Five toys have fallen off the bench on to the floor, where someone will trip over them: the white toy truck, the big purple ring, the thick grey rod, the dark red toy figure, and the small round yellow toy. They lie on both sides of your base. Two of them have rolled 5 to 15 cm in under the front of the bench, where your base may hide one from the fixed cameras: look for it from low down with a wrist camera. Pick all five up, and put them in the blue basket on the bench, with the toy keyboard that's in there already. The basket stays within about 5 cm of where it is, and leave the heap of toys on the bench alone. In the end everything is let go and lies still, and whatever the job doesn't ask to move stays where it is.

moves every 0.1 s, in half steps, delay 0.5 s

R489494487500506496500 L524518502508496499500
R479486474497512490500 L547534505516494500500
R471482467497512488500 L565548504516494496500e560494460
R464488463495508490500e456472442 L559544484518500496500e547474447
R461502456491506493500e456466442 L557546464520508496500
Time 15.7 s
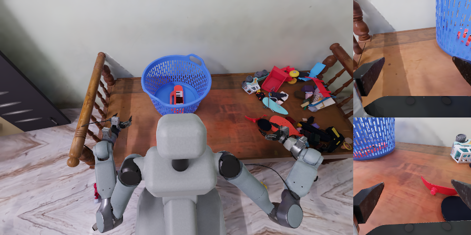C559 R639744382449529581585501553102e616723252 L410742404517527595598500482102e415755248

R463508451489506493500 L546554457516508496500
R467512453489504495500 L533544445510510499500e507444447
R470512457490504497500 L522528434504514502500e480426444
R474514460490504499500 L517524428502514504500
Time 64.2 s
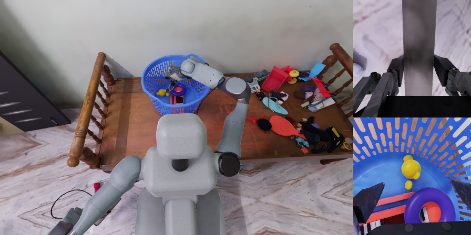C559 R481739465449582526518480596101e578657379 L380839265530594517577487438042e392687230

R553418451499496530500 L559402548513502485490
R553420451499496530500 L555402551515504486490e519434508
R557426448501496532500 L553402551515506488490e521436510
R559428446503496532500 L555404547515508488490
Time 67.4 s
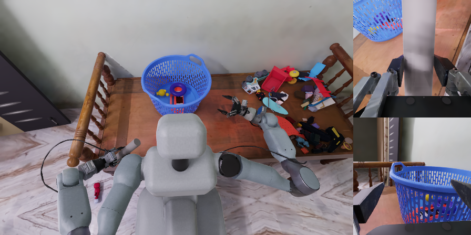C559 R560704397409487539540493591101e635704279 L430725336564545562553533422042e427663217

R532534459498514502500 L511446551526512499490
R530534457496514502500 L511448553524512500490e424560528
R530534457494514503500 L511450553524512500490e419566534
R530534457496514502500 L511450555526512501490
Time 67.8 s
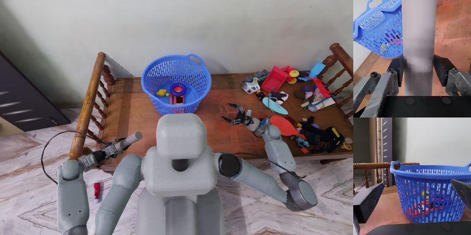C559 R569712387414483548549496587101e628708263 L433713346569534564545548425042e417674218

R530534457496516502500 L514454557524514502490
R528536457494516501500 L518456559520514504490
R528534457494516501500 L518458559520512504490e422538568
R528534457494516501500 L518462559519512506490e427538572
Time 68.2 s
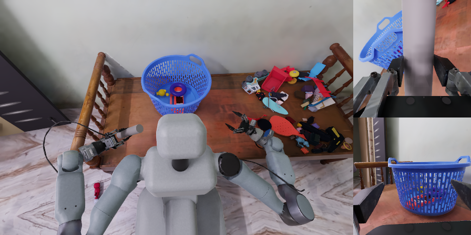C559 R575718380419484556557499582101e621709252 L435704355574525562539559430042e404682223

R528536455492516499500e460472458 L520464560519512506490
R528536455492516499500e460470462 L522464560519510506490
R528536455492516499500 L524468560515510511490
R528538455492516499500 L524472562513510513490
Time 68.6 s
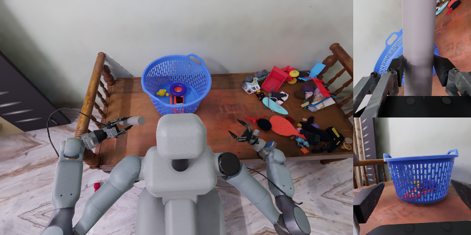C559 R581726371426485566566502575101e612707241 L439696367580518558531571436042e388689234

R528538457492516497500 L524470564513508513490
R528538455490516497500 L526474564509506513490
R530536455490518497500 L528476564508506515490
R528538455490518497500 L528478564508504515490
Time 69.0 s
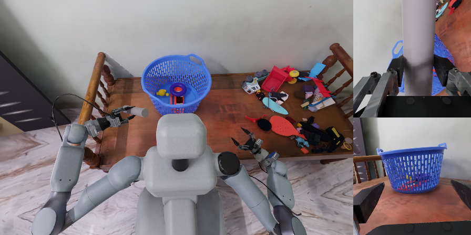C559 R587733362434489574574505567101e602703232 L444690379583516553521579443042e374693251

R528538455490518497500 L528482564506504516490
R528540455490518497500e452490479 L530486563502502518490
R528540457490518497500e454492480 L532488563500502518490
R528540457488518497500 L534490561500502518490
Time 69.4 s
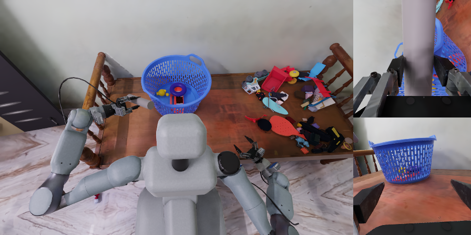C559 R594742351444497583583508556101e592698226 L451685394584523549507585448042e364692273

R528542457488516497500 L532498563498500518490
R526542457488516497500 L532498561496498519490
R526544459488518497500 L532502561494498517490
R524546459488518497500 L532506561493498515490e523496606
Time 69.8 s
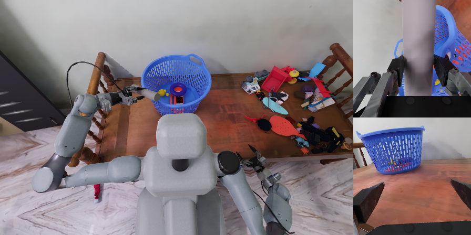C559 R599750342455505589589510544101e583695221 L458683407581534548495586449042e361691295

R524548459490516497500 L530512563491496515490e528498604
R525550463490516497500 L534516561489496513490
R525552467488518497500 L532520559489494513490
R521552470488516497500 L530524559487494513490
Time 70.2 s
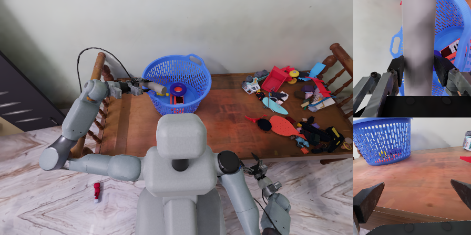C559 R603758335465513593593511534101e577693219 L464684418576545548485583446042e362689314

R518554474490514497500 L530530557487492511490
R518558478490516499500 L528534558487490511490
R518558482490516499500 L528538556485492512490
R515560488490514499500e508506501 L528538556487492511490
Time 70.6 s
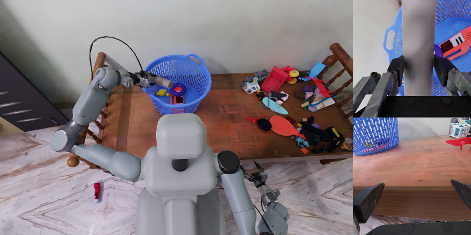C559 R608768327476522595597511522101e571692218 L471688430569556547478577440042e368687333

R514562495490512499500e517508504 L524540556487488511490
R510564495490510499500 L525542552485488512490
R512564499492512499500 L525544550487488509490
R512564503492512499500 L523548550487488509490
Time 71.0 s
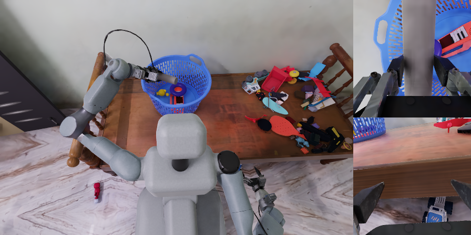C559 R612780322487530594599510510101e569694217 L477694442561566544475569432042e377683347

R511562505492512499500e519520506 L521550550487488509490
R509562511494512499500e525518508 L521550550487486509490
R504564516492510499500 L519552548487484509490
R506564518494512499500 L521552546487486509490
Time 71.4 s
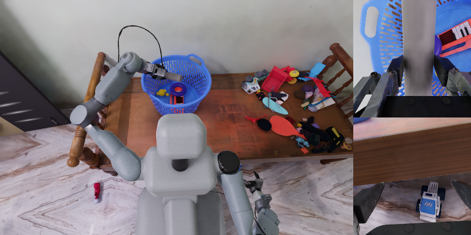C559 R615795320496538592600509500101e570697218 L484704454551575542476560423042e388679360

R506560522494512499500 L520554544489486509490
R504560524494514499500e521532512 L516556545489484511490e561484532
R505558528496512498500e529530513 L516558543489484511490e565484530
R501560528494510499500 L517554547491482509490
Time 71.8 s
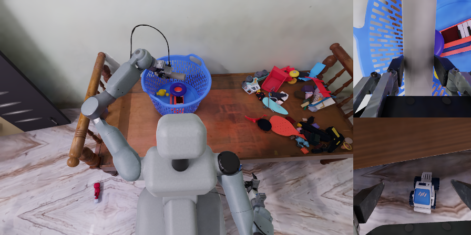C559 R617807322504543590599507492101e572702219 L488712462543581540480552417042e398678368

R503560530494514499500 L514556545493482509490
R503552530496514498500 L514556541493484509490
R500534520498508500500e532516515 L507538527496490504490
R502526518498506498500e542506514 L502530522496490504490
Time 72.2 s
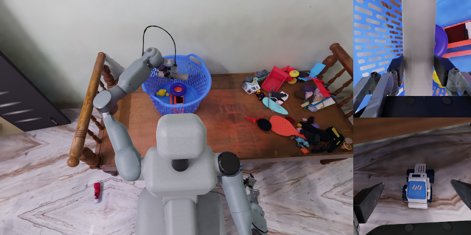C559 R619819326513547587598505483101e573710221 L493724470533587537485544411042e411676375

R500528516496506498500 L502530522496490504490e535496509
R496528517496506500500 L512532517496492504490
R500522516 L502524518501492506490
R501518512500504498500e523510512 L500518516500494504490
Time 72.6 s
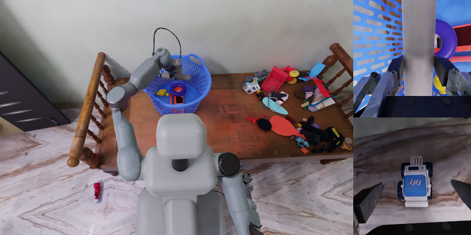C559 R619829331521550584597503474101e575718223 L497733477526590536491539408042e423676380

R501514510498504498500e529504511 L501518510498496502490
R497512510498502500500 L501516510498496502490
R499510512500504500500 L501514508498496502490
R501510512 L503516508498496502490
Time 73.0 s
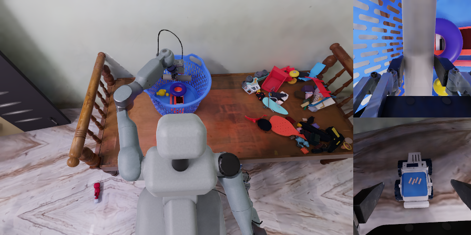C559 R620834333524552582596501471101e579720225 L498738481521591536496537407042e429677382

R501512508498504500500e517506508 L501516508498494504490
R500508504e521500508 L500510504e512492501
R497502506 L500504500e502490500
R498500504 L494498505
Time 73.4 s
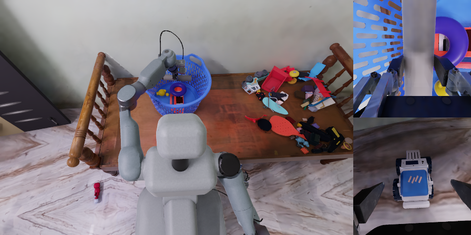C559 R620837335527553581595500468101e582722227 L499741482519592535498536407042e433678383

R500498504 L498500504
R500498504 L498500502
R500498504
hold
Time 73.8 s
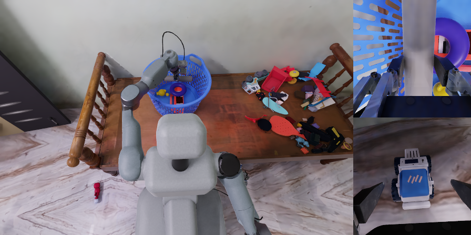C559 R620839335528554579594499467101e584723228 L500743483516592535499535406042e436678383

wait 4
R506516523500498500500 L502528504
R512530543498496502500 L503550506502502498490
R515532547 L504560502
R513528533498496500500 L502546502
R505518514 L504522502
R507514511 L502520502
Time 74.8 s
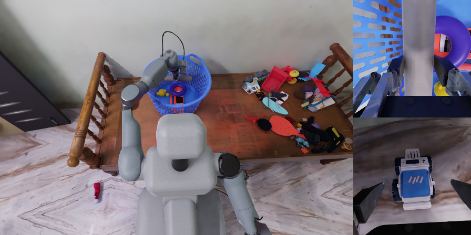C559 R620840339527554580595500468101e585725230 L500746484516592536500536407042e436679383

R505516514 L502520504
R506514518 L504524502
R505512512 L502520502
R505512508498498500500 L500518502
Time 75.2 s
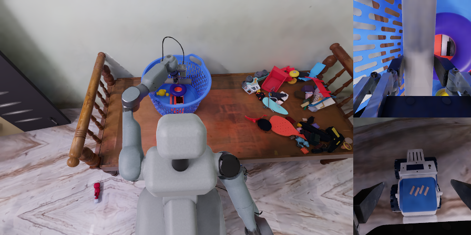C559 R622844345525554580595500470101e588730234 L500753484517592535499536407042e436683384

R505512508 L500516502
R505512510 L500516502
R501512510 L500516502
R500508504 L500512502
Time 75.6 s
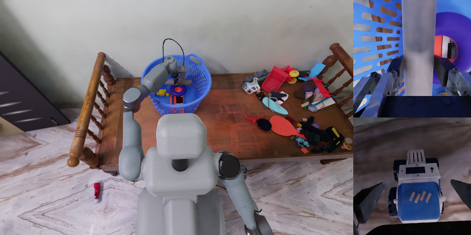C559 R623847349525555580595500470101e589733236 L500757485518592536499536407042e436685384

R502504500 L500506500
R502504496
R502504498
R500502498
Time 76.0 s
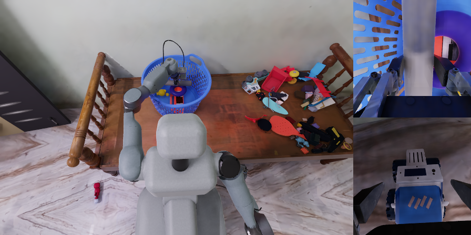C559 R624848351525555580596500471101e590735238 L500760485518592536499536407042e437686384

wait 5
R500500498498498500460 L500502500500500500528
R500500498500498500460 L500502500500500500528
R502498500500500500460 L500502500500500500525
R502502500500500500460 L500496502500500500509
R502500500500500500460 L500496502
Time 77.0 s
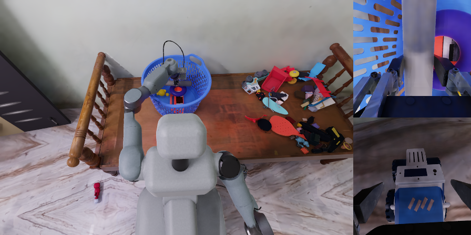C559 R624849351524555580596500471096e590735238 L500760485517592536499536407043e437687384

R502500500500500500460 L502496500
R500500500500500500460
hold
hold
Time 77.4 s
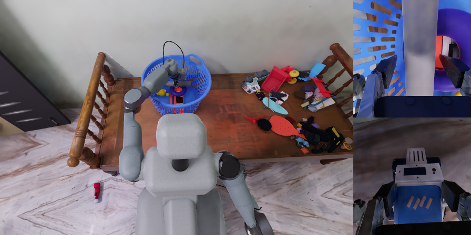C559 R624849351524555580596500471062e590735238 L500761485517592535499536407069e437687384

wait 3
R498468462506500501490 L493454487502500498523
R497436424514500501490 L485408473504500498523
R504442413510502503490 L483398474504502496517
R509458429507504505490 L491422471501504494505
R513456444507504505490e475460470 L487438469501504492500
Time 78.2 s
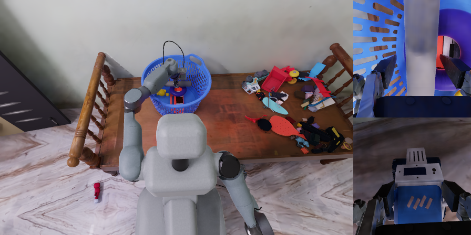C559 R624849351524555580596500471062e590733236 L500760486517592536499536407069e435685384

R512460441505504506490e471462471 L481438470501504490500
R516460438505504506490 L481438466501504490500
R516460440505504506490 L481440466501504490500
R519452424505506508490 L475428452501504486500
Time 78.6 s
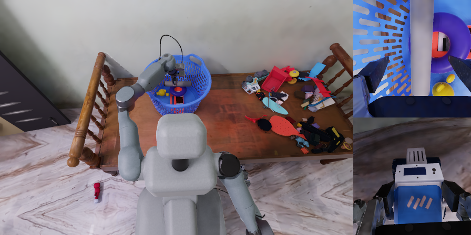C559 R624839336523550583595505470062e586724230 L497744480520591536500537407091e426679381

R523442405503508510490 L466414443500504482500
R528434397503508510490e463432473 L460408436502506480500
R527428403505508508490e459438476 L461412431504506480500
R527422409507508507490 L459420426504504478500
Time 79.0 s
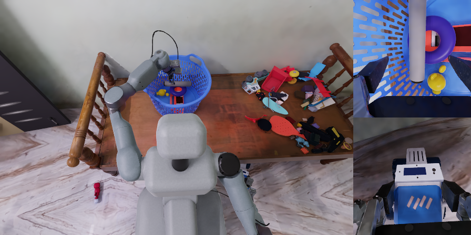C559 R626831324523549584594511468062e582715225 L493732474527589536500538407091e414675376

R523418411507506505490 L460422420502504478500e416494426
R520410420508506503490 L454428416502504478500e418498420
R517402426512504503490 L450432419506502477500
R511412449512500499490 L457450432506500479500
